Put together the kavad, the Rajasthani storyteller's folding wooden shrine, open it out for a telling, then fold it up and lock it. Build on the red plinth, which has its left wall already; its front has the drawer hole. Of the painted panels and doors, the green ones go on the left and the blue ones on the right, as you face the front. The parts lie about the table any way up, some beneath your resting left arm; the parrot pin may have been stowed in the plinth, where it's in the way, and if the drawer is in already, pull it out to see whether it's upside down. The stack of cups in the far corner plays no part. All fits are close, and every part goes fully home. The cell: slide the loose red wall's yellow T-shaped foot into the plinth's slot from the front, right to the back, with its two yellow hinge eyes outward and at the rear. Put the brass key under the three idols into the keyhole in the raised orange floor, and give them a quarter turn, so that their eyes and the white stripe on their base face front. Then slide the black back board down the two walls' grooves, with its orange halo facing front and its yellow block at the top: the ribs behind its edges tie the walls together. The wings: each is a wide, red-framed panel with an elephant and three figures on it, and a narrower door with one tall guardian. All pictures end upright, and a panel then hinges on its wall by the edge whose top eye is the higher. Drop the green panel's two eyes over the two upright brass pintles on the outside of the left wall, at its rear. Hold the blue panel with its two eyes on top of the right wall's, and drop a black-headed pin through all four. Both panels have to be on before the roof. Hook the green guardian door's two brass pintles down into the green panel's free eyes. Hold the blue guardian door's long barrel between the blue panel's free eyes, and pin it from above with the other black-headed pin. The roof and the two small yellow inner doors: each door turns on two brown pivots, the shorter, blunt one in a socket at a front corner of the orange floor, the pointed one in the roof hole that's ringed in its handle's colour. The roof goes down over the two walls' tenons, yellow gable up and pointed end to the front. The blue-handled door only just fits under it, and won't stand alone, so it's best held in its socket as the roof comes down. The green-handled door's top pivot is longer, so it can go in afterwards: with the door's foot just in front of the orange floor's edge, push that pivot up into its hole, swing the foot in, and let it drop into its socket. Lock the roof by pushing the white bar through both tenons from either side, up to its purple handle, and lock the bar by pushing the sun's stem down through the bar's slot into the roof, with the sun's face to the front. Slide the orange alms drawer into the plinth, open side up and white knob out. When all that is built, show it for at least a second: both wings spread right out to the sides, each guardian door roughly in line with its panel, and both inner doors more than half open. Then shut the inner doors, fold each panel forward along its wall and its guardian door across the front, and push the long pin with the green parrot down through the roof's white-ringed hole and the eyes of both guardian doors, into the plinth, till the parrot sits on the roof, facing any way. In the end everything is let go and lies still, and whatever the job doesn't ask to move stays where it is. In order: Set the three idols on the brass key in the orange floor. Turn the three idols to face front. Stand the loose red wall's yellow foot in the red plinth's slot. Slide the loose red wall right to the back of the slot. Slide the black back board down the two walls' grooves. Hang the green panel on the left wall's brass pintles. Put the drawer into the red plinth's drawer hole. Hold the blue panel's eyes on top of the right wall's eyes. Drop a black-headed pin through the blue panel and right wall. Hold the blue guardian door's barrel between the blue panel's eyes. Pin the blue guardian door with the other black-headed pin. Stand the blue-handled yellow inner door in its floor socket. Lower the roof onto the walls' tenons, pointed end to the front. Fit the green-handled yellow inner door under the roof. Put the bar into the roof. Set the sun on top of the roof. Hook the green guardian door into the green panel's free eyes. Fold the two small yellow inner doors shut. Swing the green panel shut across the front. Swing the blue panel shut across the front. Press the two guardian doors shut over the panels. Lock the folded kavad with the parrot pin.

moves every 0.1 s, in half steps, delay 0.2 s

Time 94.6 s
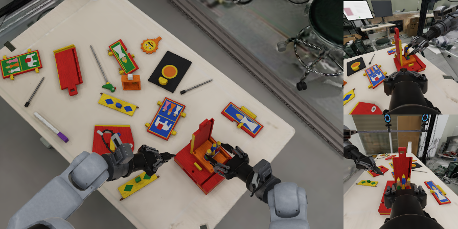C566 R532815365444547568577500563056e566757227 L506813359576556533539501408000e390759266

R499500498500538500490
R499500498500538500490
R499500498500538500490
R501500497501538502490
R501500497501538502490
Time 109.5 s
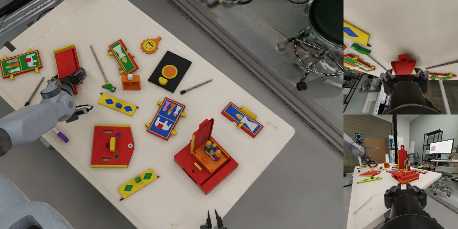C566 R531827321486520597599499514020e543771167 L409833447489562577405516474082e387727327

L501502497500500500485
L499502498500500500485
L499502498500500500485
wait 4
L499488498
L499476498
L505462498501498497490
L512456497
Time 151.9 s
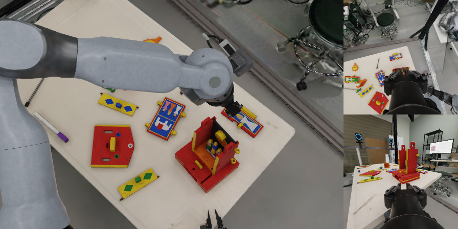C566 R531827321486520597599499514020e543771167 L541749368530594518556498417009e433651349

L501496502
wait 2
L492508508500496500500
L484516514501492502500
L464536523502486505500
L451550528504480509500e507492497
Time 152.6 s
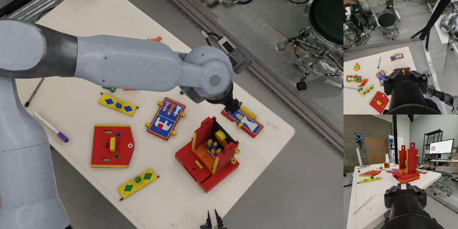C566 R531827321486520597599499514020e543771167 L540750370529594520559499419009e434649348

L434568538505472511500e511498500
L425574549510468513500
L416582548512466512500
L416584546511464510500
L415586544512464508500e486564528
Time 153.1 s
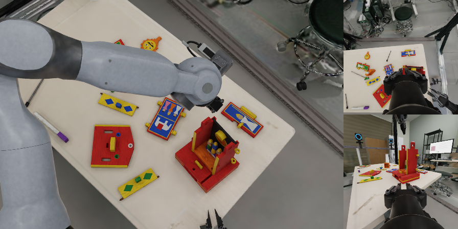C566 R531827321486520597599499514020e543771167 L524766382514593533577511437009e435652349

L413584545514464507500e479578531
L415584540514466502500
L418578541516466502500
L407578541516466502500e477568517
L402576546518468501500e467576515
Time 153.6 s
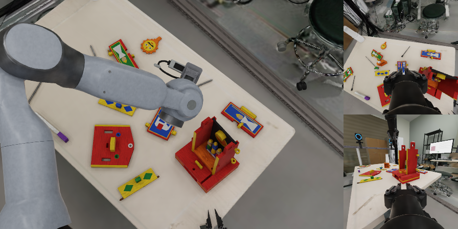C566 R531827321486520597599499514020e543771167 L503786394498588548592520467009e432665354

L403572539516468497500
L407562537518472496500
L415550531514478498500
L425542523510482498500e464540498
L452526519507488497500e468532497
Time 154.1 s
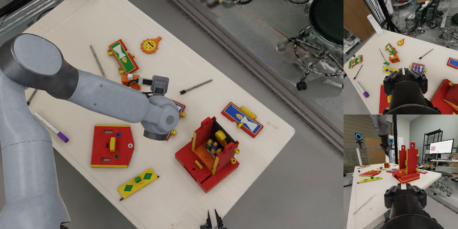C566 R531827321486520597599499514020e543771167 L480802404486580559598521495009e427678357

L465518511505492498500
L489504509
L495502502
hold
hold
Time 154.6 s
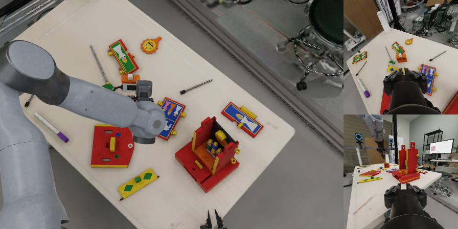C566 R531827321486520597599499514020e543771167 L473805407483577561598520502009e422684356

Le479522496
Le459544492
Le453554488
Le456556485
Le458558484
Le461560480
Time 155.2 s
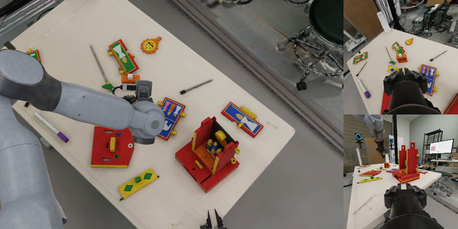C566 R531827321486520597599499514020e543771167 L473805407483577562598520502009e415692354

Le464562479
Le467564475
Le471564474
Le474564472
Le478566470
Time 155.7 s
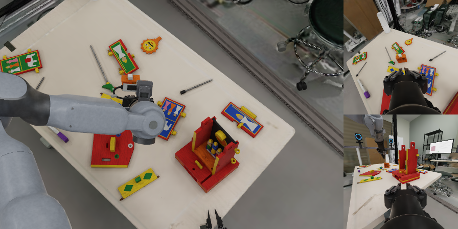C566 R531827321486520597599499514020e543771167 L473805407483577562598520501009e406708348

Le482566469
Le485566467
Le489566465
Le493566464
Le496564462
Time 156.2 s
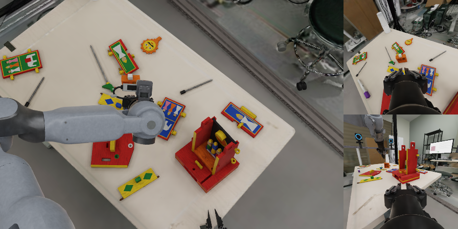C566 R531827321486520597599499514020e543771167 L473805407483577562598520501009e401724340

Le501564462
Le504562461
Le508562459
Le509544470
hold
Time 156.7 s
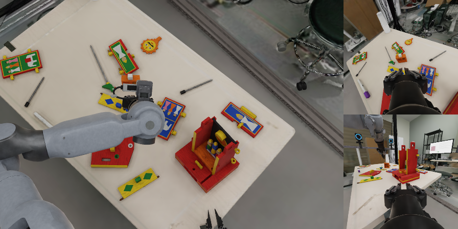C566 R531827321486520597599499514020e543771167 L473805407483577562598520501009e401738332

hold
hold
hold
L486502504499496498500
L473506508
L449510514502494495500
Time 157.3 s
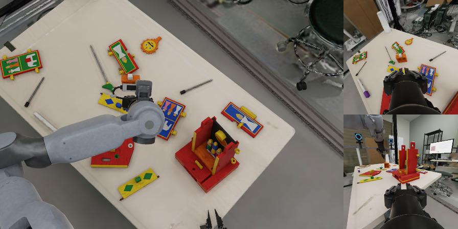C566 R531827321486520597599499514020e543771167 L472806407483577561598519503009e399740329

L430514516503490492500e445442498
L406518520502488490500e433420497
L391518526502490490500
L385518527501488493500
L389516525502488495500
